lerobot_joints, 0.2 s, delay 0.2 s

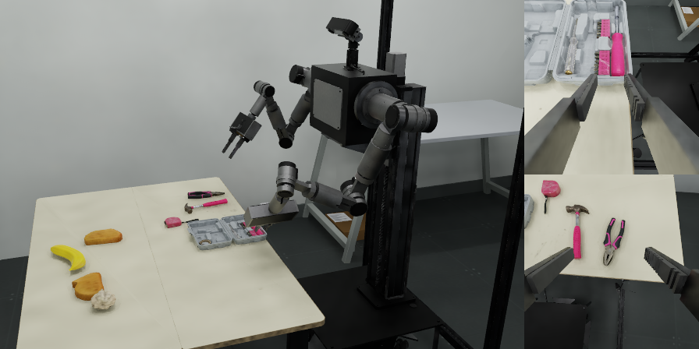R joints 107 -64 -70 -136 38 118 5, 341 -398 182, 60 4 -80, 6 -100 0, 75. L joints -100 -111 97 -105 -26 108 71, 370 99 63, -1 -71 -71, -100 1 1, 28. Camera 939 1679 872, -32 -88 -34, -94 34 0
{"right_j1.pos": 107.2, "right_j2.pos": -64.0, "right_j3.pos": -70.3, "right_j4.pos": -136.0, "right_j5.pos": 37.6, "right_j6.pos": 118.2, "right_j7.pos": 5.3, "right_grip.pos": 82, "left_j1.pos": -99.9, "left_j2.pos": -111.3, "left_j3.pos": 96.6, "left_j4.pos": -104.9, "left_j5.pos": -26.1, "left_j6.pos": 108.3, "left_j7.pos": 70.6, "left_grip.pos": 31}

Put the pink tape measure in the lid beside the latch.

{"right_j1.pos": 111.3, "right_j2.pos": -67.9, "right_j3.pos": -74.6, "right_j4.pos": -125.6, "right_j5.pos": 33.1, "right_j6.pos": 111.8, "right_j7.pos": 6.0, "right_grip.pos": 82, "left_j1.pos": -99.9, "left_j2.pos": -111.3, "left_j3.pos": 96.5, "left_j4.pos": -104.9, "left_j5.pos": -26.1, "left_j6.pos": 108.3, "left_j7.pos": 70.6, "left_grip.pos": 31}
